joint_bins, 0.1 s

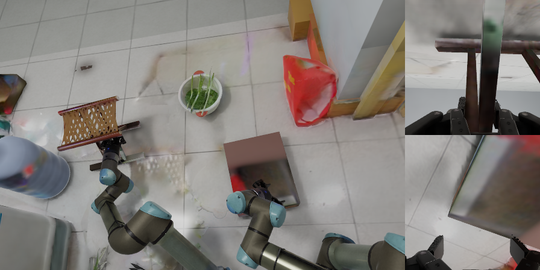R joints -40 -78 -120 -92 63 124, 387 -183 217, 15 -54 -83, 94 34 -6, 87. L joints -56 -152 -62 10 55 14, 943 524 167, 94 -5 -33, 5 100 -1, 37. Camera 140 -46 1503, 43 7 -90, -23 -95 -19

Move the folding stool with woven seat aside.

124 127 128 132 128 125 254 127 127 131 126 129 128 1
